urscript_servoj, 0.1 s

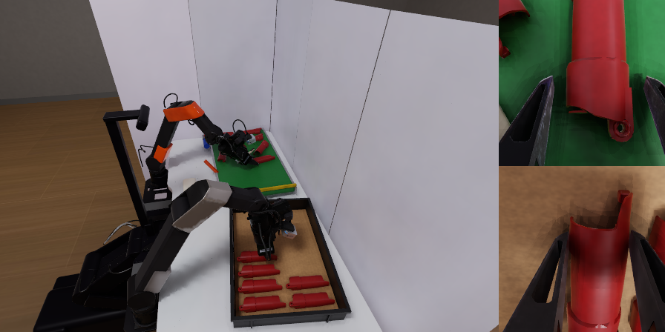R joints 8 120 -92 48 -2 15, 394 -280 25, 19 -3 -98, -12 -99 1, 36. L joints -25 115 -66 -8 29 -25, 465 212 58, 75 17 -64, 23 -97 1, 58. Camera 220 -787 781, 17 79 -59, 98 -22 0
servoj([0.1408, 2.0963, -1.6000, 0.8407, -0.0420, 0.2677]) # right
rq_move(156) # right
servoj([-0.4401, 2.0070, -1.1496, -0.1380, 0.5005, -0.4280]) # left
rq_move(95) # left

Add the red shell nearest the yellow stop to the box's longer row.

servoj([0.1413, 2.0967, -1.5904, 0.8301, -0.0425, 0.2701]) # right
rq_move(115) # right
servoj([-0.4382, 2.0080, -1.1227, -0.1737, 0.4996, -0.4258]) # left
rq_move(212) # left
